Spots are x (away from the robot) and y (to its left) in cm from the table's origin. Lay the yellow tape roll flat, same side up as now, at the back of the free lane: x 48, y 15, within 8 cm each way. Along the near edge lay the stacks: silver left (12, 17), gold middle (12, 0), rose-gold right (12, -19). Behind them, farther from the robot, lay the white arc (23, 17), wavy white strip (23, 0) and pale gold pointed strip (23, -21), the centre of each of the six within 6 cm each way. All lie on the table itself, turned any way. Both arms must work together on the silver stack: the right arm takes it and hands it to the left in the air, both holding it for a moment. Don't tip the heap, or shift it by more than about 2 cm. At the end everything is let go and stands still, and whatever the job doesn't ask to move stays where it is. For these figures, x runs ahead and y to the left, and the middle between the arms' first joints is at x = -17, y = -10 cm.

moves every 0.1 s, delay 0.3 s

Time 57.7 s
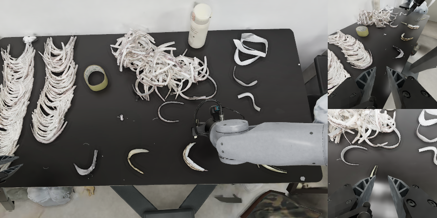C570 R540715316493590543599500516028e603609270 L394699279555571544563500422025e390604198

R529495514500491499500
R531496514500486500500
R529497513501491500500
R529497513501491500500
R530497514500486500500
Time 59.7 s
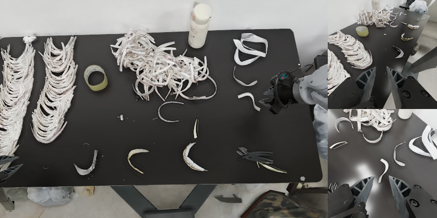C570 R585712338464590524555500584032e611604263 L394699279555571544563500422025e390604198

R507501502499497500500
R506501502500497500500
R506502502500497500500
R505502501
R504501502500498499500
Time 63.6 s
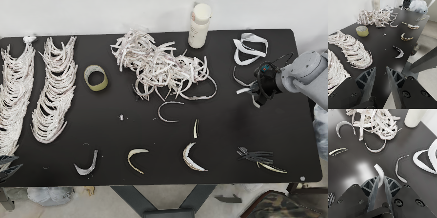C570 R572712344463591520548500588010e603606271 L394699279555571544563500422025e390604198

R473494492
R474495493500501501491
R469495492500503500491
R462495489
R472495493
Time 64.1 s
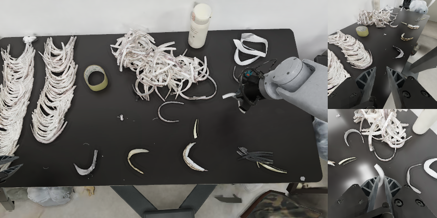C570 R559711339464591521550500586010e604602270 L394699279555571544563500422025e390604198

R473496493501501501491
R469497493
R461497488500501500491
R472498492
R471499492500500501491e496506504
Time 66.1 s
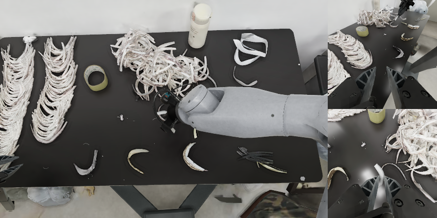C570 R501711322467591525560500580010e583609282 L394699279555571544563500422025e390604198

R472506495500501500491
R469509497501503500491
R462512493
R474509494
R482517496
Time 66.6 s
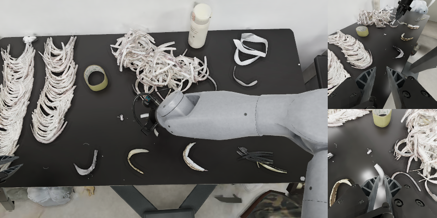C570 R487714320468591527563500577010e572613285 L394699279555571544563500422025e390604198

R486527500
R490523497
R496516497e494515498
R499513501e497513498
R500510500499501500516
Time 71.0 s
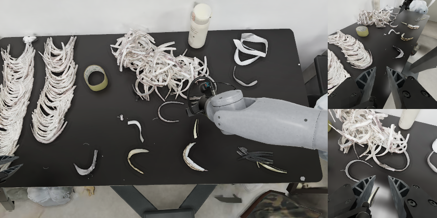C570 R531713333484589543593500536029e599613273 L394699279555571544563500422025e390604198

R523503511500507500500
R528503516501509500500
R534503520501510500500
R521502513501506501500
R521502513501507500500e504506496
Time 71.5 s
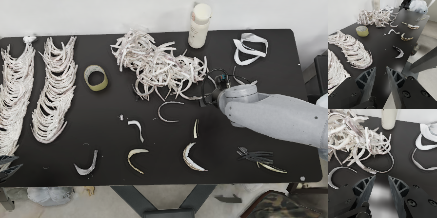C570 R544713341490588547598500522029e602614271 L394699279555571544563500422025e390604198

R523503514501508500500
R527504515501508500500
R521504512500506501500
R513502509500504501500
R511501507500503500500
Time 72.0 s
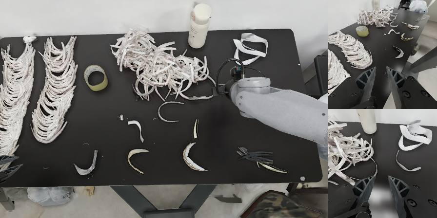C570 R556714349496587549600499509029e604616269 L394699279555571544563500422025e390604198

R509501506500503500500
R508501506500503500500
R506501505
R505501504501502500500
R504501504
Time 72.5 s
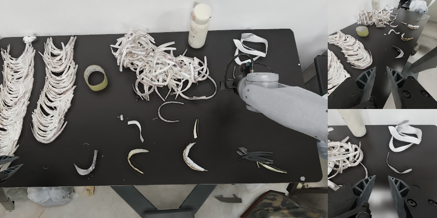C570 R563715353500587549600500502029e604616269 L394699279555571544563500422025e390604198

R504502503
R504501503500501501500
R504501503500502500500
R503501502
R501501502
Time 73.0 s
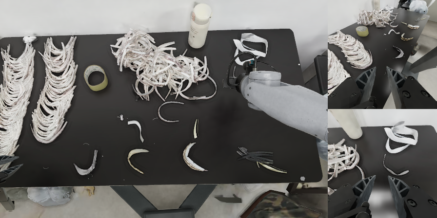C570 R565715355501586550600500499029e604617269 L394699279555571544563500422025e390604198

hold
hold
hold
hold
R500506510
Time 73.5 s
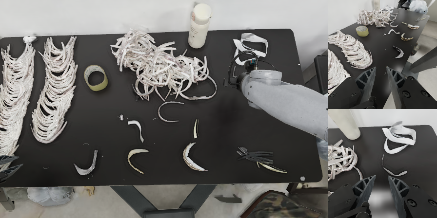C570 R566716355502587550600499497029e603617270 L394699279555571544563500422025e390604198

R501511520
R501518526
R500522527
R499524520
R499523513
R499519507
R500515504
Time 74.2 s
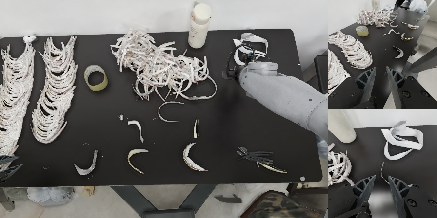C570 R567723366501586550600500497029e595622275 L394699279555571544563500422025e390604198

R500508501499500500471
R500504499499500500471
R500501500500500500483
hold
hold
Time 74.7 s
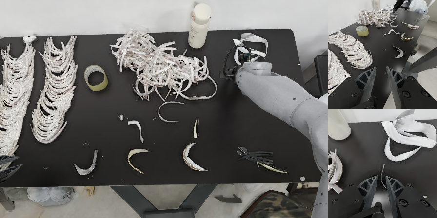C570 R567729369502587550600500497009e588628277 L394699279555571544563500422025e390604198

hold
R500490499
R500480499
R501463501
R502452503
R501465504
R502485503
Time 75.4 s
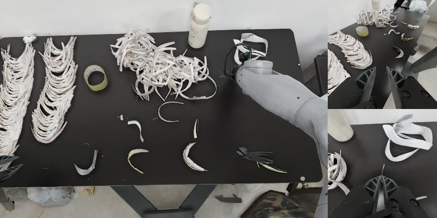C570 R566725368502587549600500497002e590625277 L394699279555571544563500422025e390604198

hold
hold
hold
R488498492500497500499
R475496485500494500498
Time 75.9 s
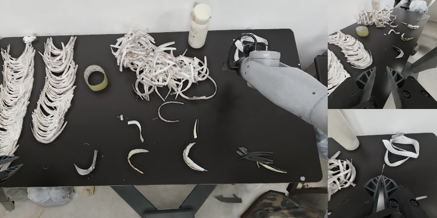C570 R566715369501587550600500497002e595619275 L394699279555571544563500422025e390604198

R479497488500495500498
R480497488500495500499
R475496485500494500499
R467496481500492500498
R478497487500495500499
R479497487500495500499
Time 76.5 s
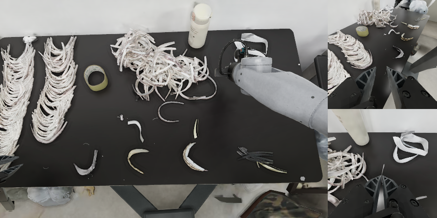C570 R557714363497587550600500505002e596618275 L394699279555571544563500422025e390604198

R474496485501493500499
R467496481500492500499
R478498486500495500499
R476497487500494500499
R472497485500493500499
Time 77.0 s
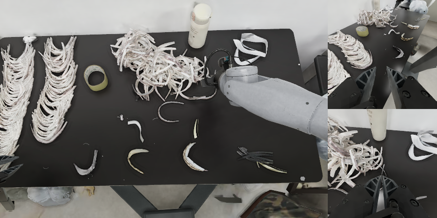C570 R543712354492587549599500517002e596616275 L394699279555571544563500422025e390604198

R466497481500491500499
R476497487500494500499
R476497488500494500499
R471497486501493500499
R464497482501491500499
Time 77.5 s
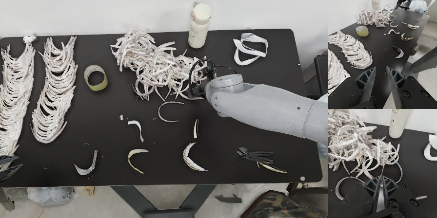C570 R531711346486587548596500528002e595615276 L394699279555571544563500422025e390604198

R475498487500493500499
R475498488500493500499
R471498486500492500499
R464498482500491500499
R475498488500494500499
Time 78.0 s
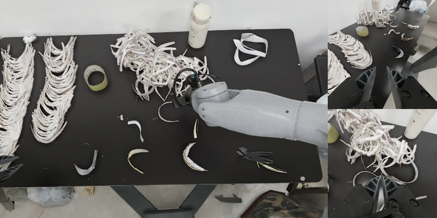C570 R518710339481587546592500538002e591615278 L394699279555571544563500422025e390604198

R474499488500494500499
R470500486500492500499
R463499482500491500499
R473499487500494501499
R473500488500494501499e487508504
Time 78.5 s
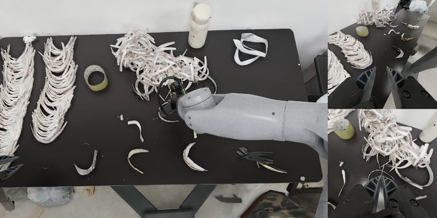C570 R505710333476587544587500549002e586616281 L394699279555571544563500422025e390604198

R469501487500494500499
R463502484500493500499
R473501488500495500499
R474501489500495500499
R470502489500494500499
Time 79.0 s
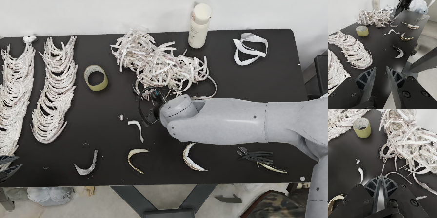C570 R491710325471587541581500559002e578618283 L394699279555571544563500422025e390604198

R463502486500493500499
R473501490500495500499
R473502490500495501499
R469504490500494500499
R462504487500492500499
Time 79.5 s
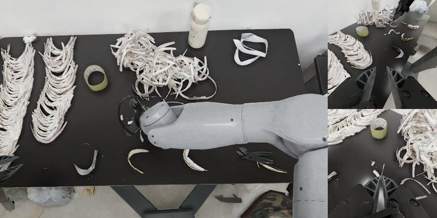C570 R476711319467587537574500567002e567620285 L394699279555571544563500422025e390604198

R472502491500494501499
R472503491500495501499
R468504491500494500499
R461504487499492500499
R472503491500494500499
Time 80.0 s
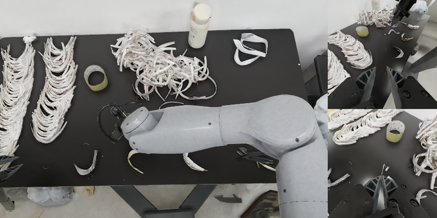C570 R463712315463586534568500573002e557622285 L394699279555571544563500422025e390604198

R473503492500494500499
R468505491500493500499
R463505489500492500499
R474504490500495500499
R474507491500494500499
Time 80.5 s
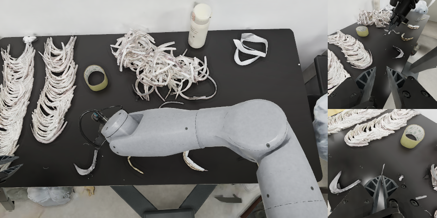C570 R449714310460587530560500580002e546624284 L394699279555571544563500422025e390604198

R470511491500492500499
R465513489500491500499e469515485
R476509491500494500499e480513488
R484518492
R486528495
